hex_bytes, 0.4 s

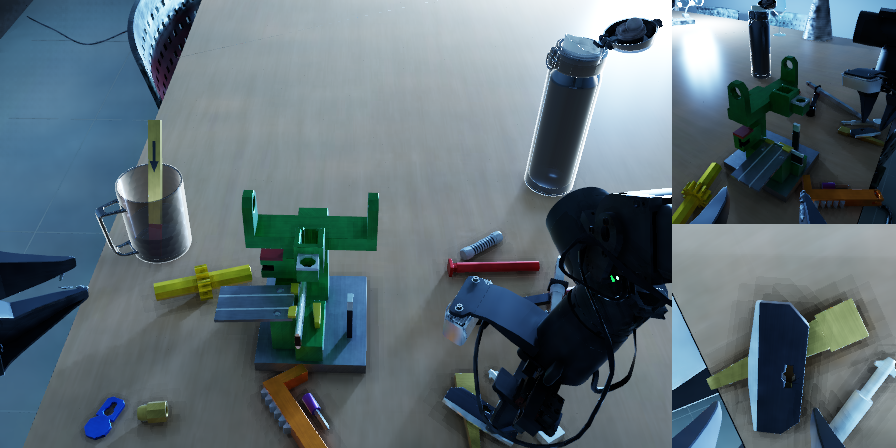R 161 564 386, -37 93 3, 49 17 85, 43. L -217 403 395, 86 12 50, 50 4 -86, 34. Camera 600, 0 65 76, 100 0 0

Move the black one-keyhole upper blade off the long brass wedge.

8007FA88F7C781E7F57C3800800800800800800982
